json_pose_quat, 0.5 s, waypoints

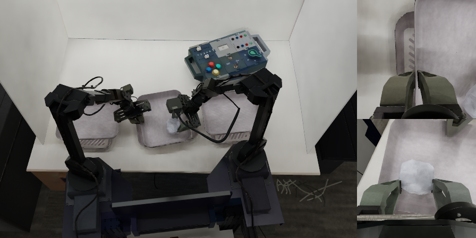R 205 -51 99, -12 52 -84, 97 23 0, 50. L 254 90 71, 2 -32 -95, 7 -95 32, 2. Camera -425 15 1233, 50 -6 -86, -12 -99 0
{"right": {"position": [0.205, -0.051, 0.099], "rotation": [0.220, -0.597, -0.752, -0.175], "gripper": 0.050}, "left": {"position": [0.254, 0.090, 0.071], "rotation": [0.161, 0.986, 0.038, 0.005], "gripper": 0.002}}

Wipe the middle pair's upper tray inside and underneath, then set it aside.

{"right": {"position": [0.205, -0.053, 0.146], "rotation": [0.224, -0.604, -0.745, -0.175], "gripper": 0.030}, "left": {"position": [0.250, 0.093, 0.067], "rotation": [0.157, 0.987, 0.032, -0.001], "gripper": 0.000}}
